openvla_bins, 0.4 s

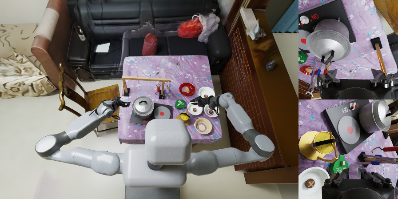R 344 23 1370, -55 7 83, -57 -75 -32, 26. L -184 2 1306, 32 -19 93, -89 -41 22, 89. Camera 1463, 0 -46 -89

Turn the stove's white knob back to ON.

122 130 129 126 130 129 74 127 129 128 128 128 128 254
